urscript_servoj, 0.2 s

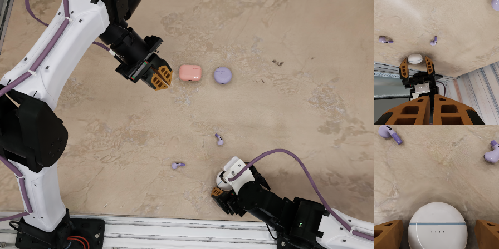R joints 67 63 10 5 15 15, 138 -86 14, 49 50 -72, 72 -69 1, 64. L joints -20 120 114 -92 42 -65, 315 70 182, -32 -59 -74, 77 -62 17, 0. Camera 18 16 802, 31 0 -95, 4 -100 1
servoj([1.1773, 1.0966, 0.1773, 0.0874, 0.2570, 0.2580]) # right
rq_move(80) # right
servoj([-0.3432, 2.0931, 1.9981, -1.6102, 0.7391, -1.1415]) # left
rq_move(255) # left

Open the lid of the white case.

servoj([1.1784, 1.1079, 0.1770, 0.0972, 0.2513, 0.2650]) # right
rq_move(116) # right
servoj([-0.3436, 2.0956, 1.9978, -1.6520, 0.7364, -1.1422]) # left
